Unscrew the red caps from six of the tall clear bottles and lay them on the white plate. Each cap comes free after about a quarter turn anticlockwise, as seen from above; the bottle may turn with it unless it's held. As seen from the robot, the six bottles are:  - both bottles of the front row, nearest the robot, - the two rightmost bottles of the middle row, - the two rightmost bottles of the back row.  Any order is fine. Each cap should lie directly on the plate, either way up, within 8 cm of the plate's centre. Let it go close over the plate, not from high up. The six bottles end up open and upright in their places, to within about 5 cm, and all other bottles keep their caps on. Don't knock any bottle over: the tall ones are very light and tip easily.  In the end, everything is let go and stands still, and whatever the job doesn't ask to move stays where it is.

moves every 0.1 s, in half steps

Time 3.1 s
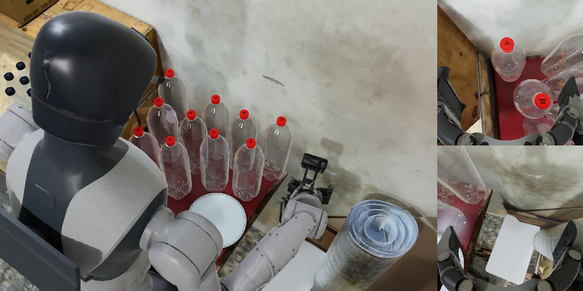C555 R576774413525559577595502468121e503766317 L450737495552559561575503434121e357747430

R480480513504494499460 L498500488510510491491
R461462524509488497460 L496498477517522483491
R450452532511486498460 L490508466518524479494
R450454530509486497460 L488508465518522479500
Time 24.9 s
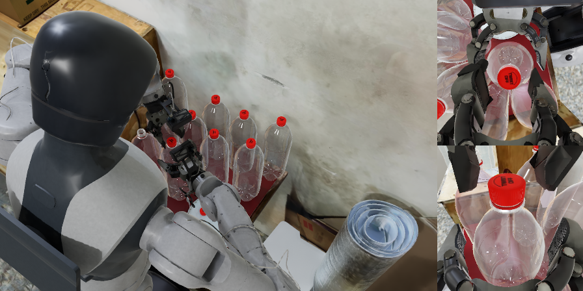C555 R466770440435506576576500565109e537749320 L469756436532587462422501438047e370706464

hold
hold
hold
R502500502500500500465 L498502502
R501500504500500500465
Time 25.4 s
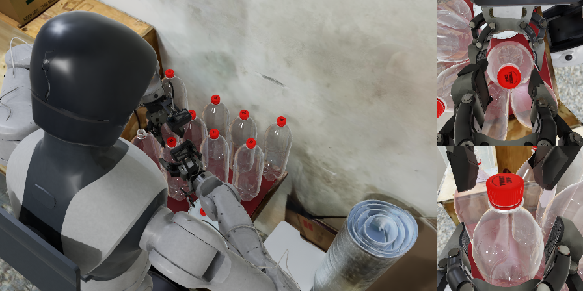C555 R467770441436506576577500564093e537749321 L469757437532587462422501438047e370706464

R500500502500500500475 L500502502502500500460
R500498500500500500487 L500500500502498500460
R500498500500500500487 L500500498500496500466
R500498500500500500487 L500500498500496500473
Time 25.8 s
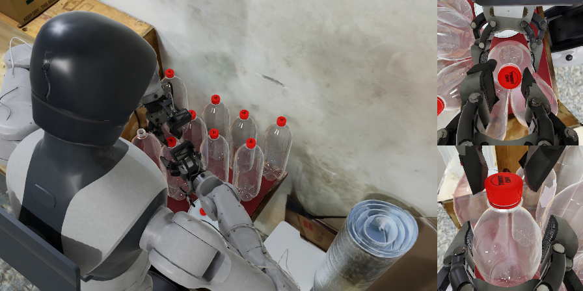C555 R466770441436507576576500564087e537749321 L469757437532587463423501436029e370706464

L500500500500482500473
L500500500500470500473
L500500498500466500490
L500500498500464500490
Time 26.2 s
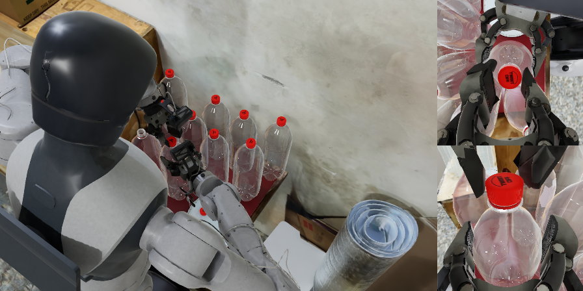C555 R467770441436507576577500564087e537749320 L469757437539587471439501421029e366706463

R502500500502516500490 L498500498500464500490
R504500501502530500490 L498500498500466500490
R501500496500534502490 L497500495500468500490
R503500496498534502490 L496500497500466500490
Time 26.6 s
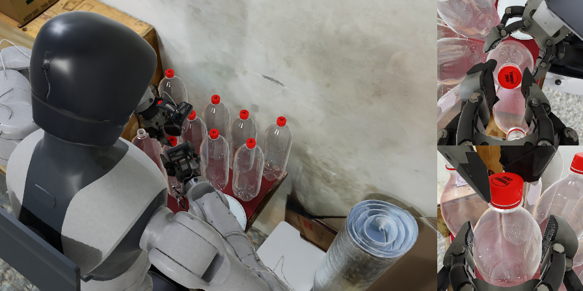C555 R468770441450506586587498550087e534751317 L470757438545587481460501408029e363706462

R501502496500536502490 L496500497500466500490
R500502498500536502490 L497502495500466500490
R500502498499534504490 L495500495500466500490
R500502498500534502490 L495496495500466502490
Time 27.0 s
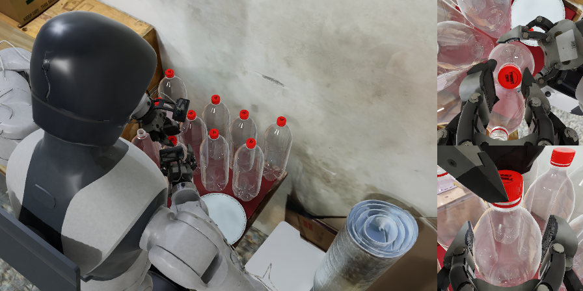C555 R469769441477506597597499524087e526756314 L470756438550587496489501401029e361707461

R498502498500522502490 L495498495500480502490
R498502498498508502490e479508492 L497500495500494502490
L499500496500498500516
R504502501 L501500496500500500516
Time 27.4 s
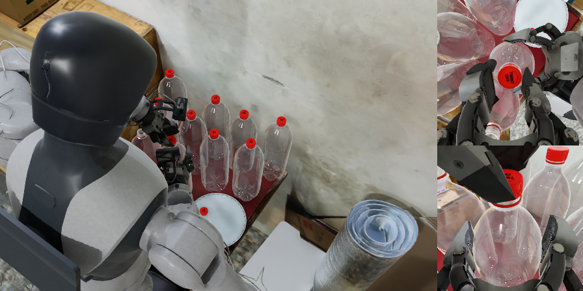C555 R468769441483506598598499517086e522758313 L469756438549587499496501400035e362707461

R504502501 L500500498500504500514
L500500498500506500500
R502502500500500500524 L479492503498508500500
R502502500500500500524 L460482509498508500500
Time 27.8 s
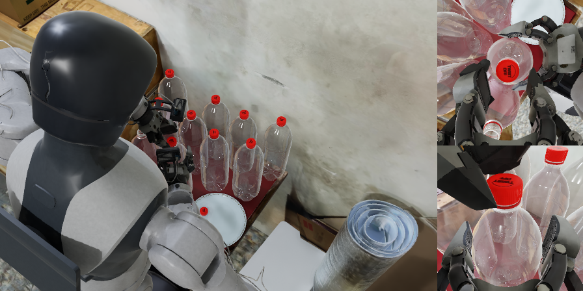C555 R469769441483506598598500517098e522758313 L466755438549587495491500400043e359706460

R502502500500500500518 L452474520
L451470524502502500500
R500492500484496497500 L454468531502500498500
R496480499470492495500 L457466535502496498500
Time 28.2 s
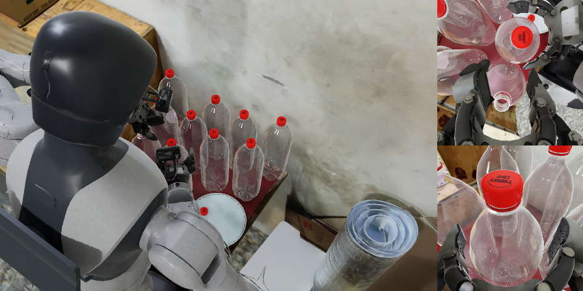C555 R468770440481516597598500519109e523758314 L456750442549587495489500401043e347700455

R498456502471490493488 L459466538502490500500
R498460502473490493488 L465468537502488500500
R500468502485494495492 L478478525502492498500
R497468504483494495486 L492490511
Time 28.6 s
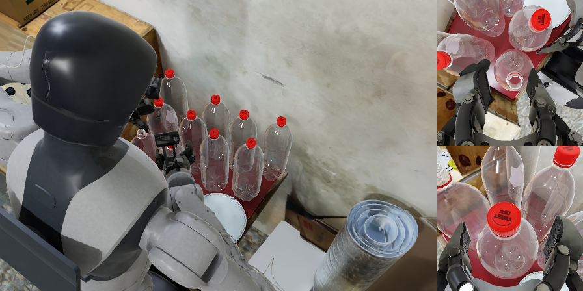C555 R468766440477535591597500525096e528756320 L450745448549587499496501400043e341696450

R496470501471492493487
R497454506473492491479
R497456508479492492486
R495464507485494493491
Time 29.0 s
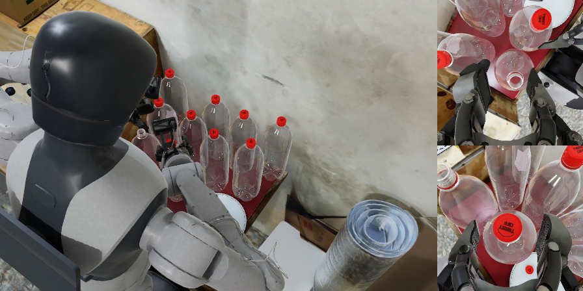C555 R467761440475554580595501530074e529756333 L450745448549587499496501400043e340696450

R497476506492496497500
R495480503494496497487
R498486502489496496487
R497480504487496496491
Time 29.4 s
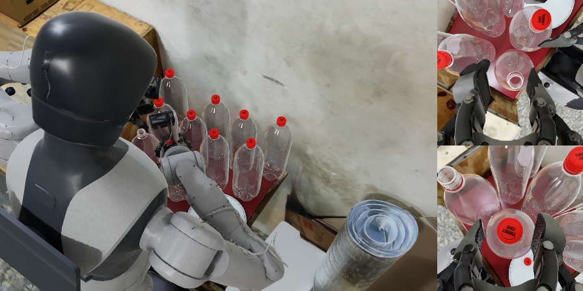C555 R467759440474562574595501533061e530755340 L450745448549587499496501400043e340696450

R499480506487496496500
R499482506490496496500
R499486506
R499494504e512488512
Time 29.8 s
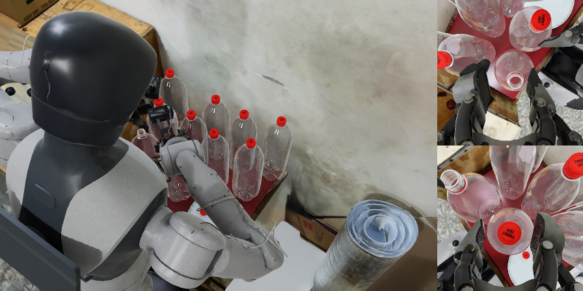C555 R466756440474566570594501534060e530754347 L450745448549587499496501400043e340696450

Re511490506
hold
hold
hold
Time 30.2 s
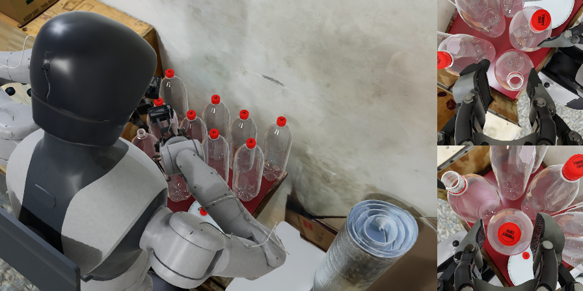C555 R467756440474566570594501535060e531752347 L450745448549587499496501400043e340696450

R504500490500500500485
R507500483500500500485
R504500487500498500460
R503500494500498500460e526478500
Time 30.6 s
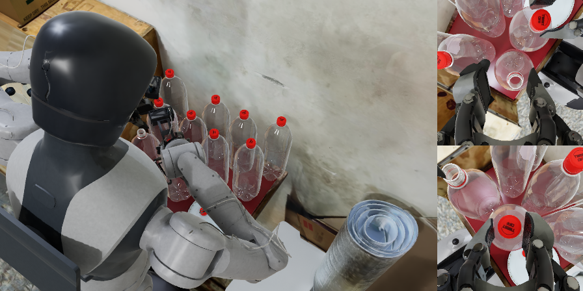C555 R467756438473566570594501535032e533752346 L450745448549587499496501400043e340696450

R500498498500490500464e532472501
R502498500500482498472
R506492503500482498472
R508484503502484498472
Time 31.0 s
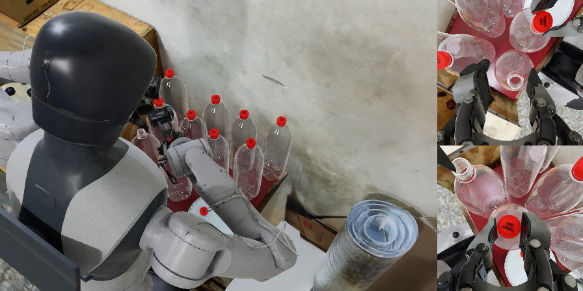C555 R466755438465567566589501547029e537748346 L450745448549587499496501400043e340696450

R506468503502492500490e524472514
R506458503e524468526
R504468503
R500486502
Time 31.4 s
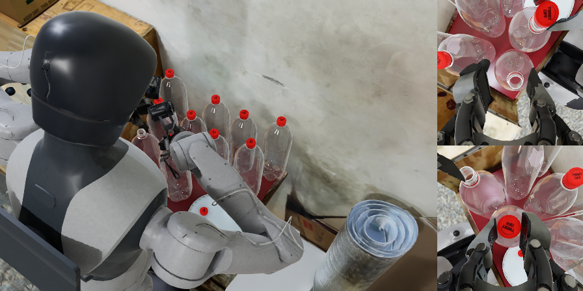C555 R467750438464566565588501548029e541744348 L450745448549587499496501400043e340696450

hold
hold
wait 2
R514500480 L528494501499510494500
R529502460 L557486501498518488500
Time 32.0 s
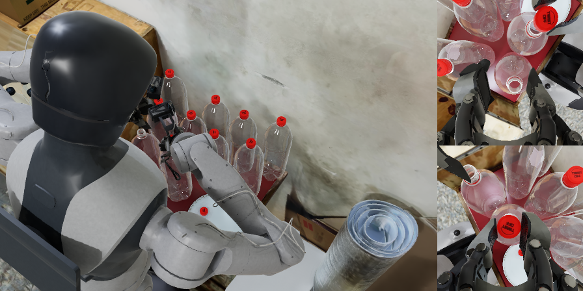C555 R468749436463566565587501548029e542743346 L454744448552586496490501400043e343697452

R539514462 L568488507496520485500
R541522472e529478436 L568492507496520485500
R543536483e524478439 L570498508497520483500
R546548492 L570504508497520483500
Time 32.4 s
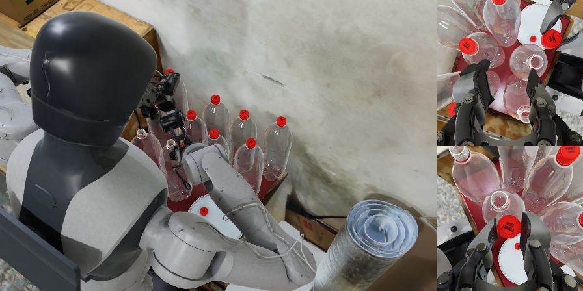C555 R476754431463565566587501549029e546740334 L469741449561578486475502403043e352701457

R544560489 L565510509494520485500
R541564483496502497490 L566514507492522485500
R539568476494504497490 L559518508492518486500
R535568473496504497490 L551522509492514488500
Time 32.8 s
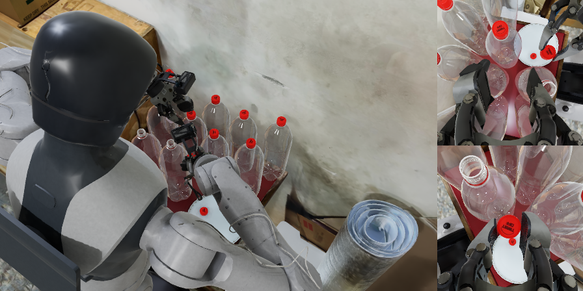C555 R482763429464566566588500548029e548738324 L480743450566571474462502408043e360706461

R530568469 L539520509493512491500
R526570464494502499490 L527518507495508495500e528528503
R526570464494504499490e494490450 L521516506497506495500e522524502
R526568466496504499490e492490454 L521512506497506495500
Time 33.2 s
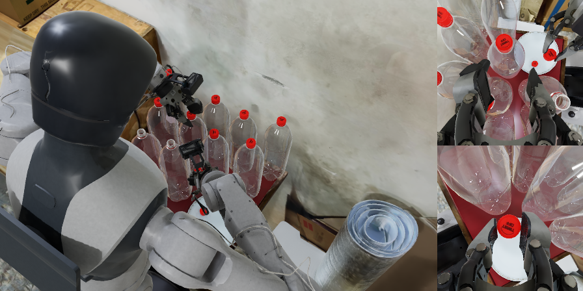C555 R488777423466567566589500546029e548735313 L488746450567566466454501411043e367711462

R525568470 L521512508497506495500
R527570472496504499490 L521514506497506495500
R526572476496504497490 L519518505497506495500
R524574478496504499490 L517518505497506495500
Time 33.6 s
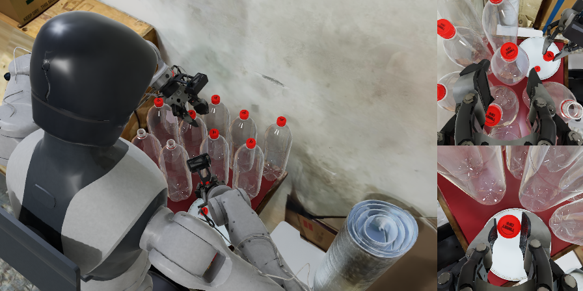C555 R493790420468567567590500544029e546734307 L492747451568562461449502414043e371714462

R523574486 L517518505494506497500
R524574492496502499490 L517518505494506497500
R524570502 L511514504
R521568510498502500490 L504510503
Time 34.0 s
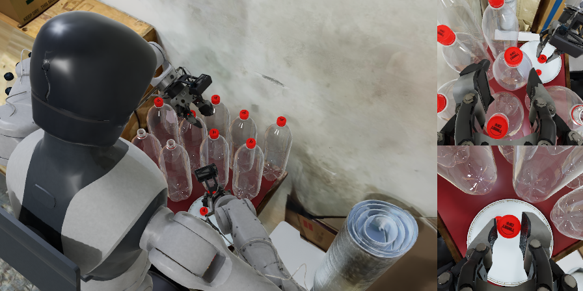C555 R499803419469568566591500542029e545736307 L495749451568559457446501416043e374716462

R520568512 L500504502
R514570513 L498504502
R507544505e483524505 L498506502
R503538505500502500490e481524503 L498506502
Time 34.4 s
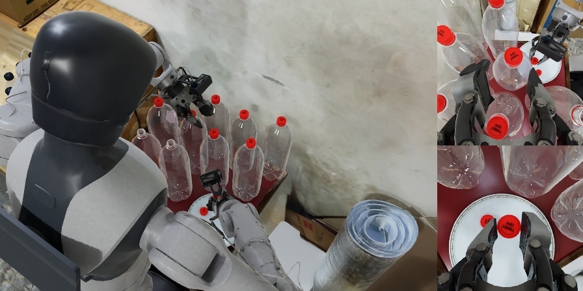C555 R502814421470569566591500542029e542741310 L495749451568559457446501416043e374716462

R505540507 L498504502
R506546503 L498504502
R500526500 L498504502
R498522500 L498504502
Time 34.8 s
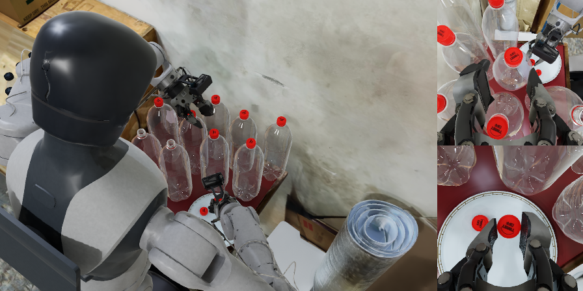C555 R503821422470568567591500541029e540744311 L495749451568559457446501416043e374715462

R498522500 L498504502
R498524498 L498504502e497488504
R498518500 L500504502e497488504
R496516499
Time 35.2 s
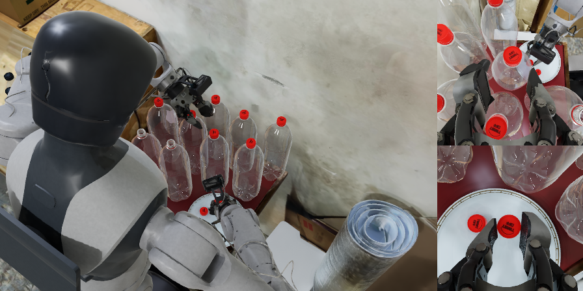C555 R503825422470569566591500541029e539745312 L495750451568560457446501416043e374714463

R496516499
R496514499
R498514498
R498512498
